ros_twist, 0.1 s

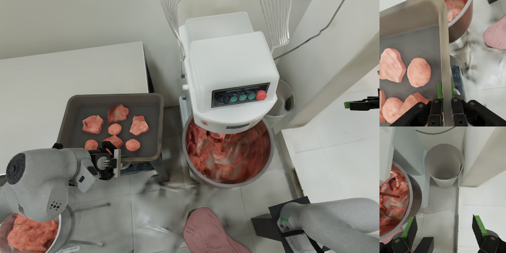R 351 -691 159, 51 1 -86, -2 -100 -2, 88. L 385 191 79, 17 -49 -85, -92 23 -31, 10. Camera 126 2 866, 37 -10 -92, -26 -97 0

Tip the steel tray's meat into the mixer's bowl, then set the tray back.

right_twist: {linear: {x: 0.000, y: 0.000, z: 0.000}, angular: {x: 0.00, y: 0.00, z: 0.00}}
right_gripper: {position: 0.088}
left_twist: {linear: {x: -0.025, y: -0.014, z: 0.007}, angular: {x: 0.01, y: 0.01, z: -0.06}}
left_gripper: {position: 0.000}
